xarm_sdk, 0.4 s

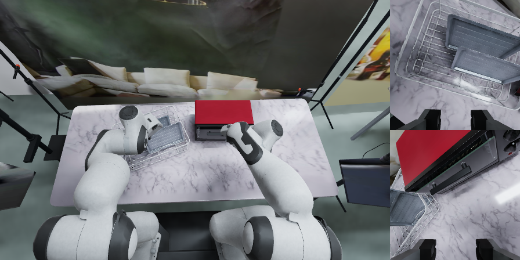R 371 -233 270, 23 46 -86, -37 -77 -51, 37. L 395 181 284, 11 -2 -99, 61 -79 8, 28. Camera -113 -40 1241, 50 -2 -87, -4 -100 0
right.set_servo_cartesian([370.6, -232.7, 270.5, -149.0, -0.7, -25.8])
right.set_gripper_position(408)
left.set_servo_cartesian([394.5, 180.6, 283.6, 175.2, -4.5, 37.9])
left.set_gripper_position(304)

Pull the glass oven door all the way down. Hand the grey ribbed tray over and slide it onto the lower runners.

right.set_servo_cartesian([398.6, -234.0, 237.7, -134.1, 3.2, -37.9])
right.set_gripper_position(410)
left.set_servo_cartesian([442.7, 156.8, 260.9, 172.9, -3.1, 60.0])
left.set_gripper_position(324)
